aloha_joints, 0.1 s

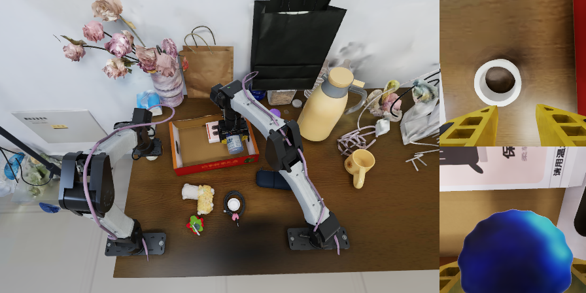R joints 35 146 141 -92 -3 26, 371 -42 79, -14 -3 -99, 16 -99 1, 58. L joints -7 96 58 -37 -2 -9, 337 277 62, 26 1 -97, 4 -100 0, 33. Camera -133 6 919, 49 1 -87, -3 -100 -2
[-0.115, 1.673, 1.018, -0.654, -0.041, -0.153, 0.35, 0.611, 2.549, 2.452, -1.604, -0.051, 0.447, 0.61]

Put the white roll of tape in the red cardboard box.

[-0.111, 1.723, 1.002, -0.571, -0.038, -0.148, 0.34, 0.606, 2.598, 2.433, -1.612, -0.085, 0.437, 0.58]
